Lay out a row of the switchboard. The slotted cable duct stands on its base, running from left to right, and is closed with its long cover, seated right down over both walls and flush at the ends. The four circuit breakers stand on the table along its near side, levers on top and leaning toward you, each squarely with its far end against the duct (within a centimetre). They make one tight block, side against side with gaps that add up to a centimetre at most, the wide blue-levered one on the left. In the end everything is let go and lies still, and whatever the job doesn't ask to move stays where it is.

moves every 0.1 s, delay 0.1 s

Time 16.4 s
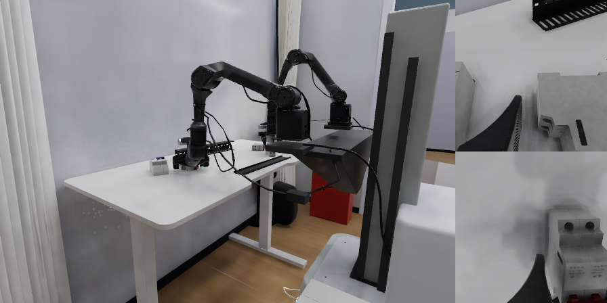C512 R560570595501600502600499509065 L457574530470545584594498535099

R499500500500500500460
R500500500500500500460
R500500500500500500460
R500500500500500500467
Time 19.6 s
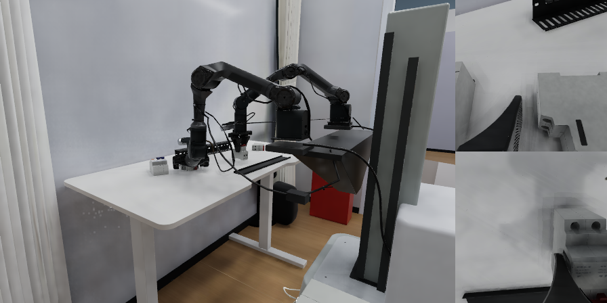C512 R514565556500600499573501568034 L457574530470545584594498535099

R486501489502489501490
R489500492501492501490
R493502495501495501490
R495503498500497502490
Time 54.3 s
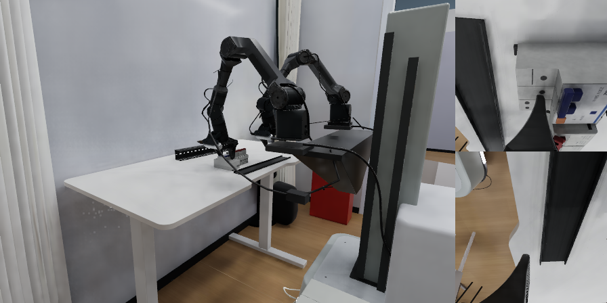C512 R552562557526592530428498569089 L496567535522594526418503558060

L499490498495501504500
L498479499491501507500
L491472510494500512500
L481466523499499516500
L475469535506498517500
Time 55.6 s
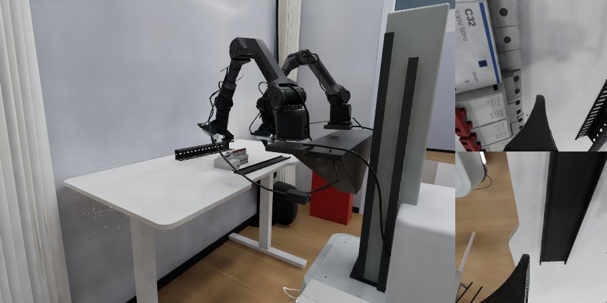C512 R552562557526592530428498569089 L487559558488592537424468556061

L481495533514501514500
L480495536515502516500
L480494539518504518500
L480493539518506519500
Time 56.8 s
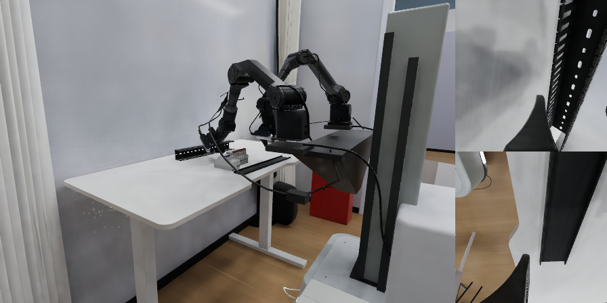C512 R552562557526592530428498569089 L477564583464559572454422541061

L490484514510502507500
L490484514511502507500
L490485514510503507500
L489485514510503507500
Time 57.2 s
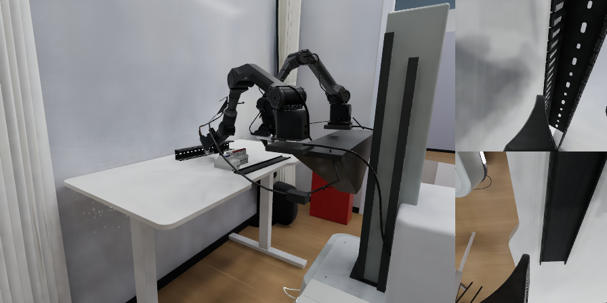C512 R552562557526592530428498569089 L477564587463552577459416537061

L489484512510502506500
L489483508508501505500
L490483506506500504500
L490483505505500503500
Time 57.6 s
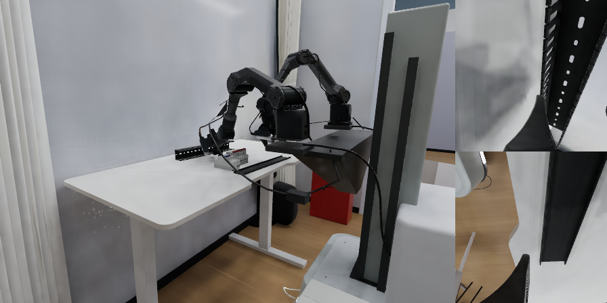C512 R552562557526592530428498569089 L476565589464546581463413533061

L491483504505500503500
L491484504504500502500
L491484504504500502500
L492486503503500502500
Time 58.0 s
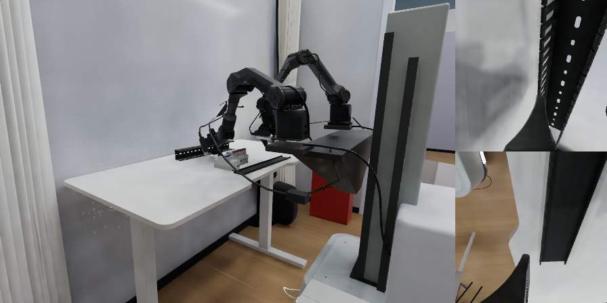C512 R552562557526592530428498569089 L476564589463545582464412532061

L494488503503499502500
L497490503
L499492503
L499494502
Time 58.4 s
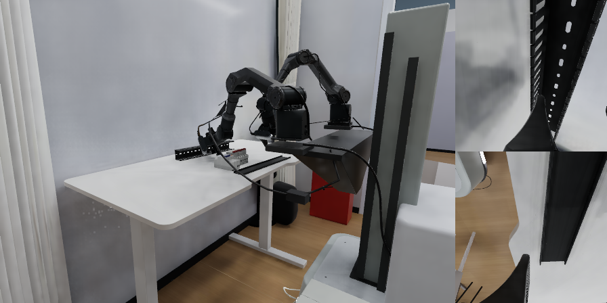C512 R552562557526592530428498569089 L474562590463543582465411530061

L500497501
hold
hold
hold
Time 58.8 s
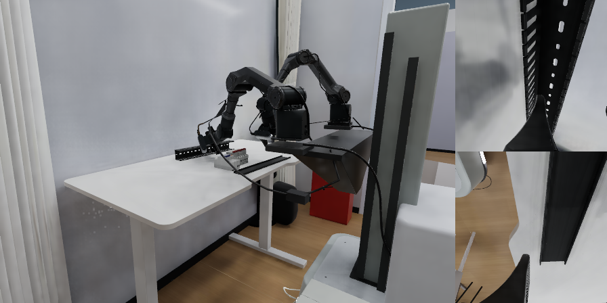C512 R552562557526592530428498569089 L474561590462542583465411529061

hold
hold
R501513502500500500487 L494501510500501499507
R502524503500500500487 L486502519500501500507
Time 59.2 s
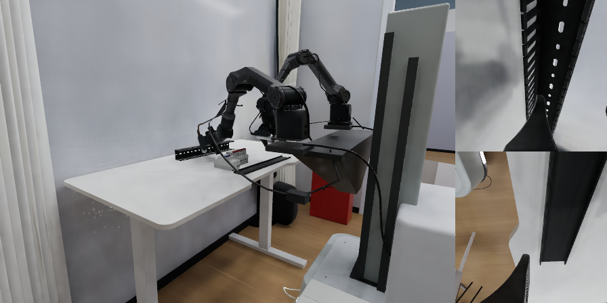C512 R552562557526592530428498569086 L473560591462541583466411529062

R502523503500500500493 L487506515
R503525504 L487515509497500498500
R503524505 L487521506496500497500
R503524505 L487521506496500497500
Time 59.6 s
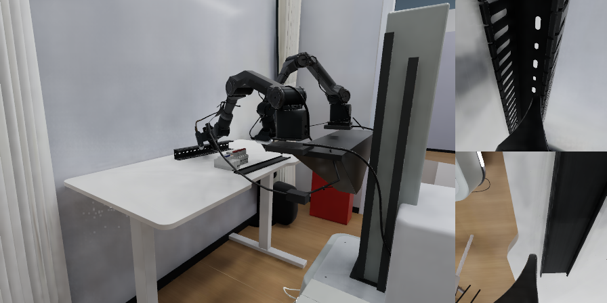C512 R553568557525592530427498568077 L469557598462537585467409525067

R502518504 L490519502496500497500
R502515504 L492517500496500498500
R501513503 L493516499496499498500
R500513503 L492516499496499498500
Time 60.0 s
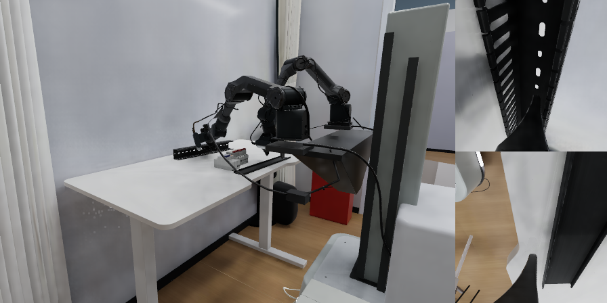C512 R553573558525592530427498568077 L467559601462538584467409526067

R501513503 L492515499496499498500
R500513503 L492515499497500498500
R499513503 L492515498497500499500
R498511503 L493514497497500499500
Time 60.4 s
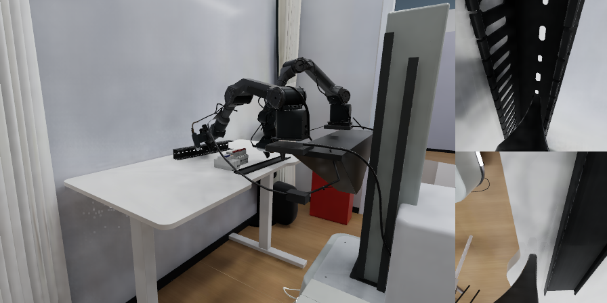C512 R554576558526592530427498568077 L465560603462538584466410526067

R498508503 L494514496497499498500
R498506502 L496513495497499498500
R498505502 L496513494497499498500
R498504502 L497513494497499498500
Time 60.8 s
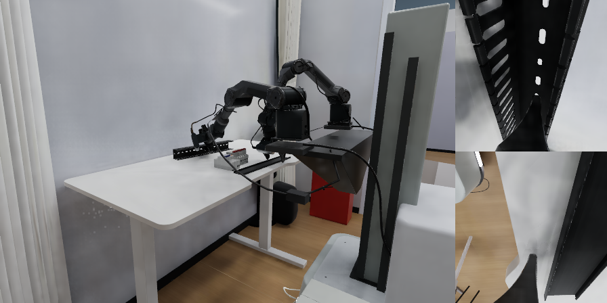C512 R554578558526592530427498568077 L464560604463538584467409526067

R498504502 L497513494497499498500
R498504502 L497513494497499499500
R499503501 L497512494497499499500
R499502501 L498509496
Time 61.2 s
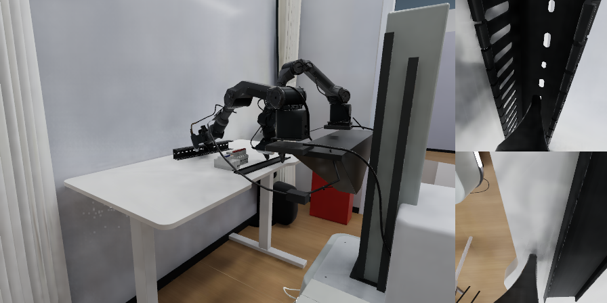C512 R554578558526592530427498569077 L464561603462540584466410527067

L500505498
hold
hold
hold
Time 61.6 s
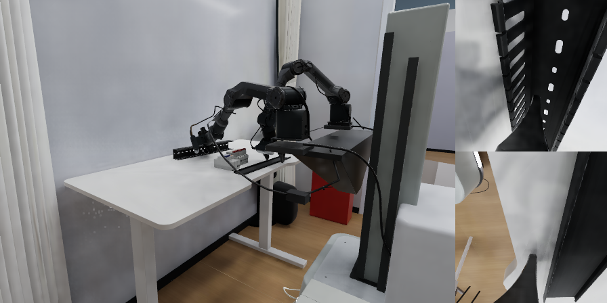C512 R554578559526592530427498569077 L463563602462541583465411528067

L498499501
L495499502499499501500
L492499502
L491501501498498501500
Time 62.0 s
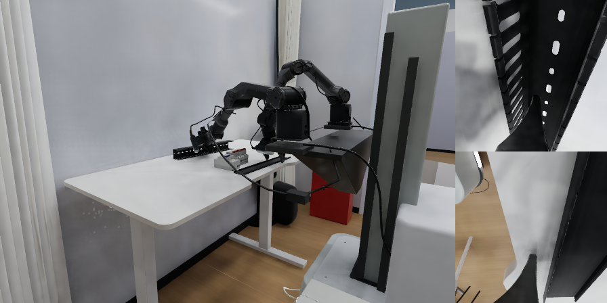C512 R554578559526592530427498569077 L463563603462541583466410529067

L491502500498498501500
L491503499498498501500
L493502499
L495501499
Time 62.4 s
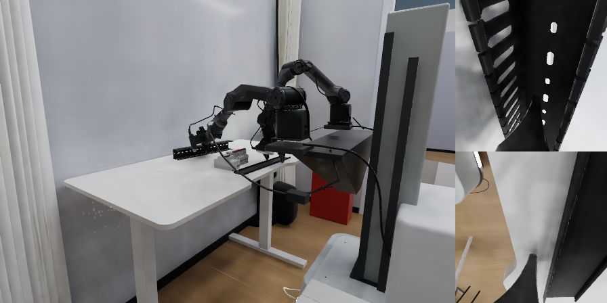C512 R554578559526592530427498569077 L460563603460542582467410530067

L498501499
hold
hold
hold
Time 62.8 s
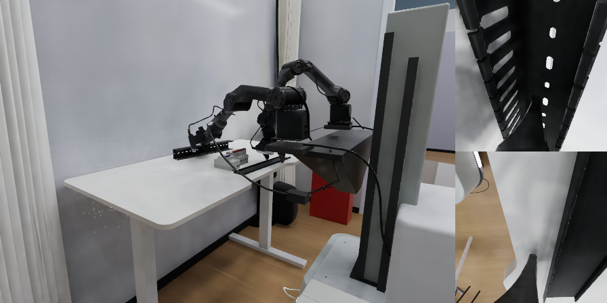C512 R554578559526592530427498569077 L460563603460542581467410530067

R500501500500500500460 L499501499500499500460
R500501500500500500460 L499501499500499500460
R500501500500500500460 L500501499500500500460
R501500500500500500460 L500500500500500500467
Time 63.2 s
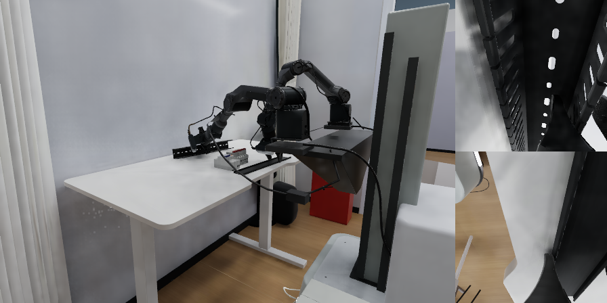C512 R554578559526592530427498569050 L459564603459542581467411530027

R501500500500500500460 L500499501500500500480
R501500500500500500460 L500498501
L500498501
L500498501
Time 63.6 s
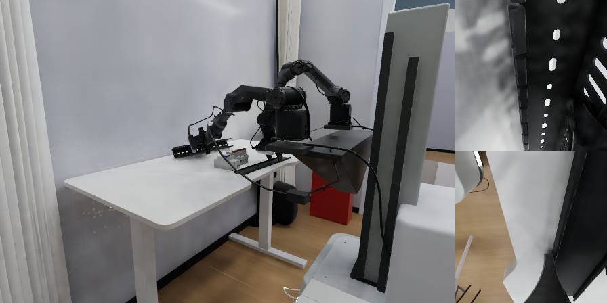C512 R554578559526592530428498569050 L459564603459543580466411530004

L500498501
L500498501
L500498501
L500498501
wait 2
L503488500499500499497
L505479499497500498497
L513481497492499493497
L521484496489499489497
R498487501499499502490 L529490494487498486497
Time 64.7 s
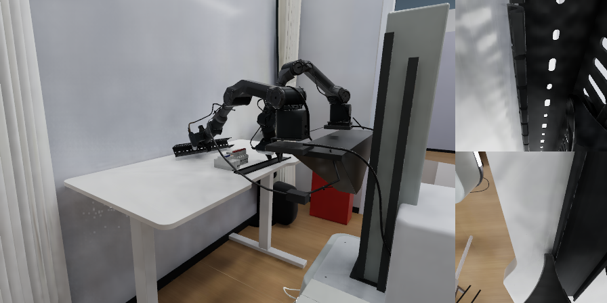C512 R554578559526592530428498569050 L461562601460551577462415537004

R496474502499498504490 L533496490485498484497
R488465506497495510490 L534500485484497482497
R480460508495493515490 L534502481484496481497
R477460510494490518490 L532503479485496481497
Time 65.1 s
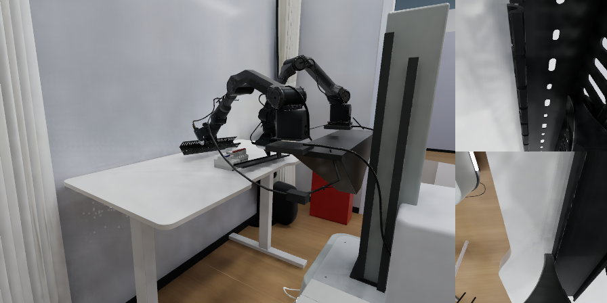C512 R552572560519594528426495567050 L470561597469570565448431550004

R477461510493489520490 L531504477485496481497
R479462509493488520490 L530505475485496481497
R479462509492487520490 L530507474485496481497
R481463509493486520490 L529508474486496480497
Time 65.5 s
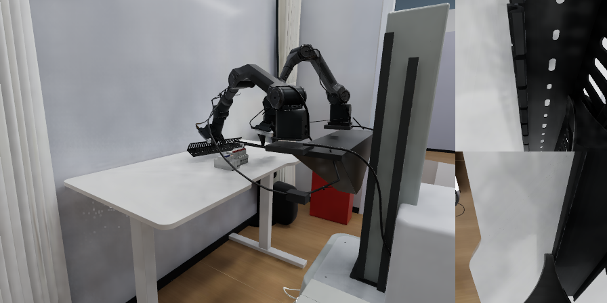C512 R545561563495598521422483560050 L479564590482585550434452558004

R482464509493486520490 L529509474486496479497
R482465510493486520490 L529509474486495478497
R482465510492486520490 L526508475487495478497
R480466511492486520490 L522508478490495481497
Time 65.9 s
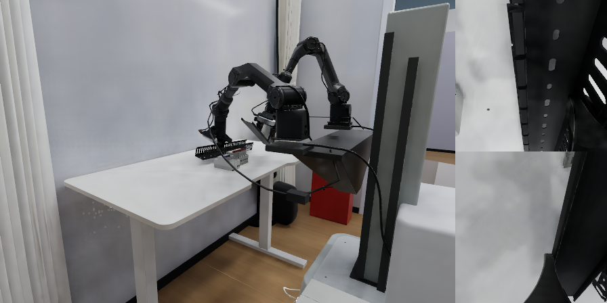C512 R539551567472595511419471551050 L489567581500594534424478561004

R479466512493486521490 L521512480492495483497
R476467514492487521490 L519517483494496488497
R474468515492488522490 L519521484495498493497
R470469518491490522490 L516521485496499496497
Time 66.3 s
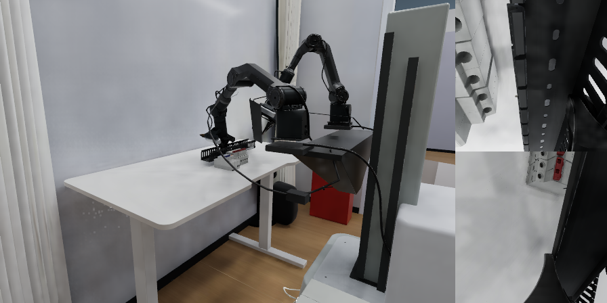C512 R532542572451587496421458544050 L494569577513595528419494559004

R468470520490491521490 L514519487498499497497
R476476514493494516490 L511513493
R474478515491496515490 L508508497
R471478519490498515490 L506504499
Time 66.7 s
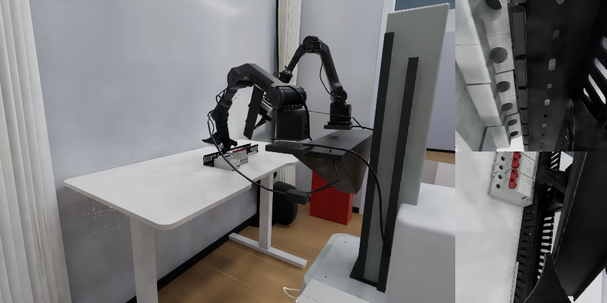C512 R524535579436575483427447543050 L496574573515595526419497559004

R473479517491499514490 L506503499
R473478520490500514490 L506503498
R471478523488500515490 L506503498
R475480519489500513490 L505502498
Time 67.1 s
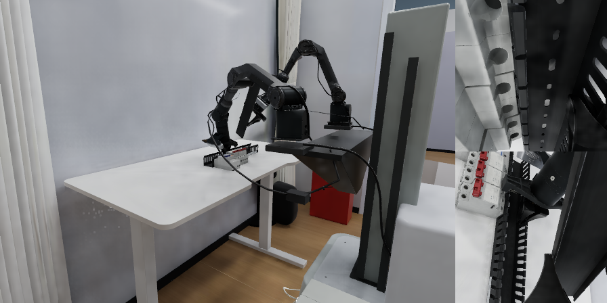C512 R516530586426563475435443549050 L497575573515595526419496559004

R477479519489501513490 L505502498
R479479518490501512490 L505502498
R480479517490501512490 L504502498
R485482513493501509490 L504501499
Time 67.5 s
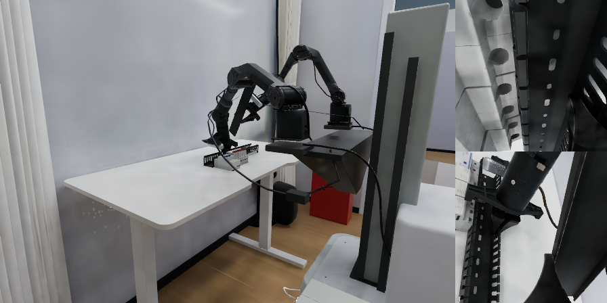C512 R510526593419549469442442557050 L497575573514595527419496559004

R488483510494500508490 L503501499
R489484509495500508490 L502501499
R489484510495500508490
R490485509496501507490
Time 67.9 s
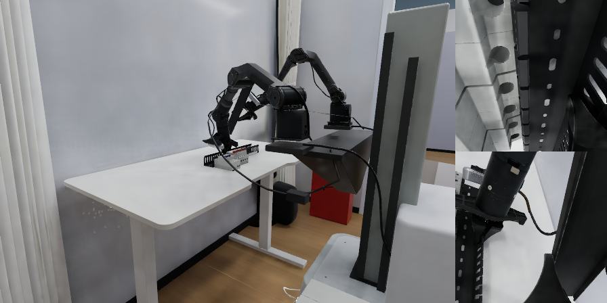C512 R507524597415541466447442562050 L497575573515595527419496558004

R491485508496501506490
R492486507496501506490
R492485507496501506490
R492486507497500506490
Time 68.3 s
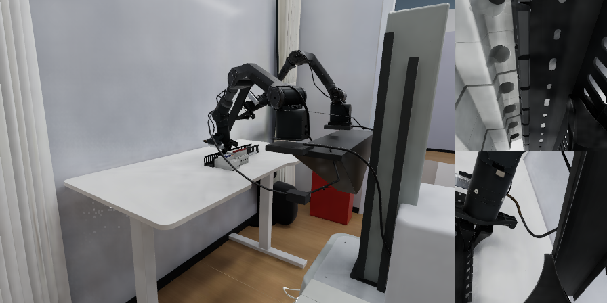C512 R506522600414535464450443565050 L497575573515595527419496558004

R493487505498500505490
R494488503499500503490
R495489501
R496490500
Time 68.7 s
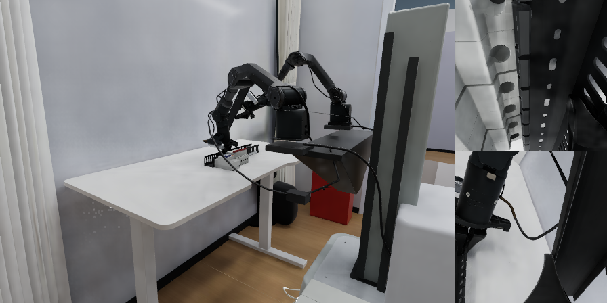C512 R505521601413532463451444567050 L497575573515595527419496558004

R496490501
R496491501
R496491501
R497492500
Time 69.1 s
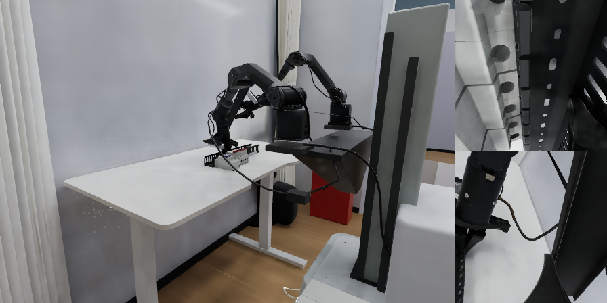C512 R504521601413532463451444567050 L497575573515595527418496558004

R498493500
R499495500
R499497500
hold
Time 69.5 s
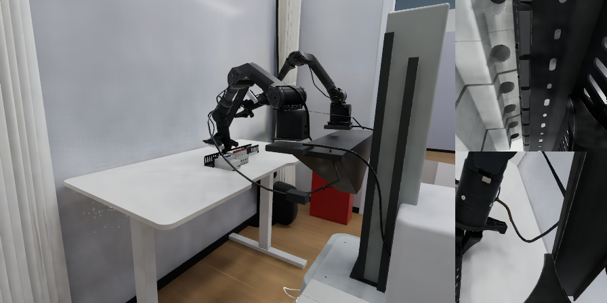C512 R504519602412531463452443567050 L497575573515595527418496558004

hold
hold
hold
L500500500500501500531
L500500500500501500531
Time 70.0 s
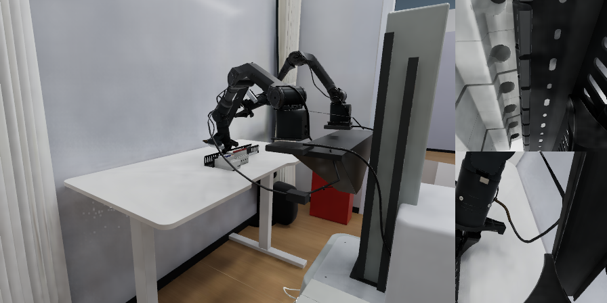C512 R504519602412531464452443567050 L497575573515595527418497558008

L499500501500501501521
L496500501
L495500501
L495500501
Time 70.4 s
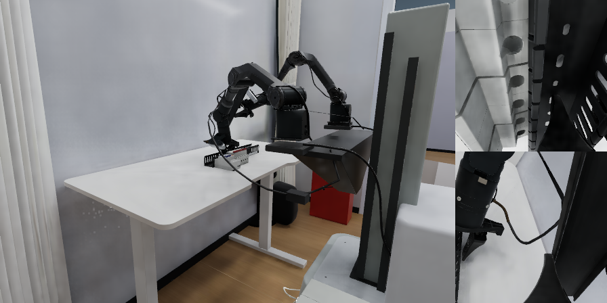C512 R504519602412531464452443567050 L499575573516595526419498558033

L495500501
L496500501
L496500501
L499487500506501496500
L501473499512501490500
L502461500517502488500
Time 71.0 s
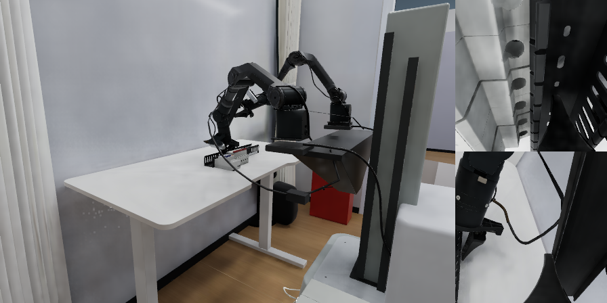C512 R504519602412531464452443567050 L499574572519594527420499559033

L500453504520501488500
L499446511521505492500
L501442516521509495500
L503438518521512498500
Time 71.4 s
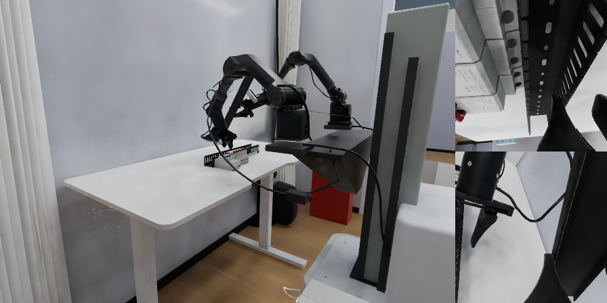C512 R504519602412531464452443567050 L498561573530584545421496561033

L505436517521514500500
L506436516521514502500
L505435515521513502500
L505434514522513502500
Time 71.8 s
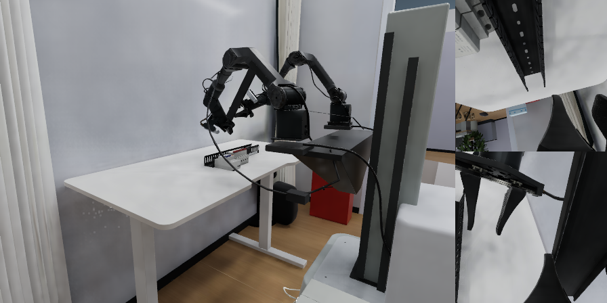C512 R504519602412531464452443567050 L499542579537573557431481570033

L505433513522512503500
L505431512523512503500
L505430510524511504500
L507430508525511504500
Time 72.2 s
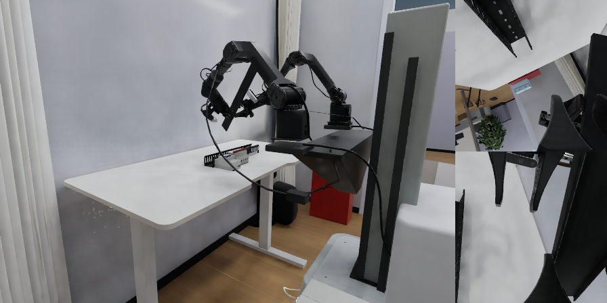C512 R504519602412531464452443567050 L501524583543561566441463572033

L507431506525511504500
L505450504517507502500
L503469503510504501500
L501482501505501500500
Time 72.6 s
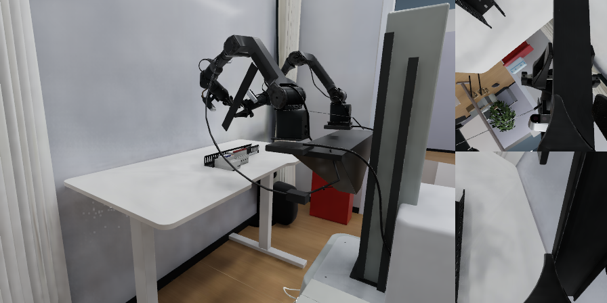C512 R504519602412531464452443567050 L502507585548548573450447568033

L501488501504501500500
L501488501504501500500
L500488501504500499500
L500489500
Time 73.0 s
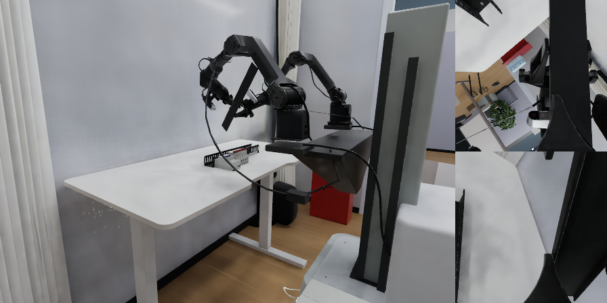C512 R504519602412531464452443567050 L503506585549547574450445567033

L500493500
L500497500
hold
L501502499
